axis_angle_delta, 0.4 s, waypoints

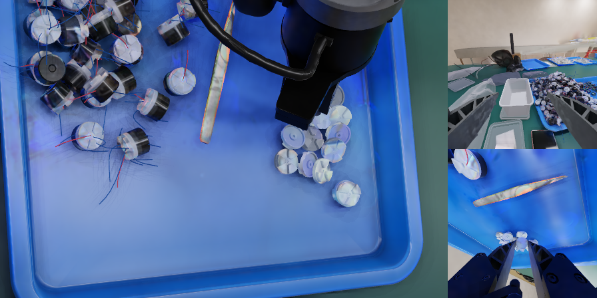R 259 -207 27, -36 -34 -87, 84 -53 -14, 19. L 360 208 197, 96 -10 -26, -11 -99 -2, 83. Camera 157 207 726, 8 -43 -90, -3 -90 43

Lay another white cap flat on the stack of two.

right position: -0.6 -0.2 1.6; rotation: 0.69 -0.72 0.00 13.9; gripper: 0.6
